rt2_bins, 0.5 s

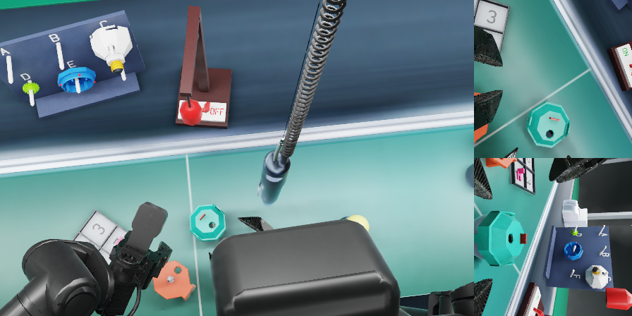R 255 72 56, 71 68 -17, 69 -72 1, 95. L 237 207 120, 40 -11 -91, -50 -86 -11, 33. Camera 69 50 1217, 29 -3 -96, -11 -99 0

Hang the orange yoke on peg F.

0 128 128 128 128 128 128 0 89 119 125 128 155 109 169
